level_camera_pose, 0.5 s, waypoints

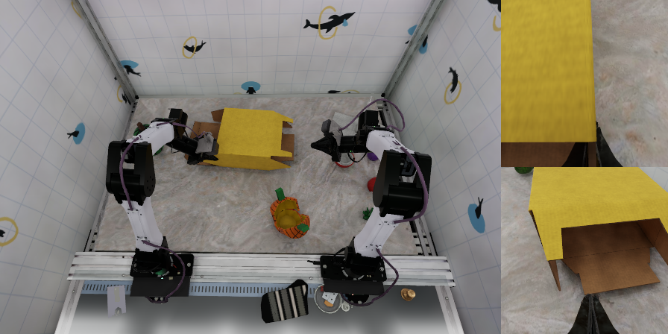R 199 803 547, -87 41 27, 30 1 95, 0. L -160 861 538, 70 71 0, -12 12 -99, 2. Camera 946, -3 87 50, 100 3 0
R550701387413541527530501595000 L460715384570571500488512401002

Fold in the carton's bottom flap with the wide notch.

L459716382569571488484500401000
